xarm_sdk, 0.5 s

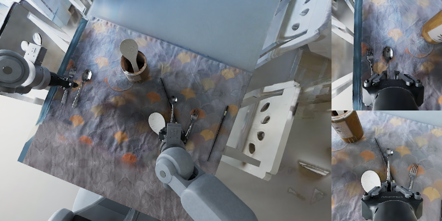R 473 -120 56, 40 14 -91, 31 -95 -1, 11. L 482 291 75, 17 -11 -98, 0 -99 11, 19. Camera 419 -117 893, 12 5 -99, 36 -93 0
right.set_servo_cartesian([472.7, -120.0, 55.8, -179.6, -24.7, 18.0])
right.set_gripper_position(90)
left.set_servo_cartesian([482.1, 290.6, 75.3, 173.5, -10.0, 1.2])
left.set_gripper_position(155)

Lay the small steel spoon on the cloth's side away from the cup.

right.set_servo_cartesian([470.0, -135.3, 68.0, -180.1, -24.9, 16.1])
right.set_gripper_position(0)
left.set_servo_cartesian([483.7, 277.4, 74.3, 173.5, -9.9, 2.7])
left.set_gripper_position(163)
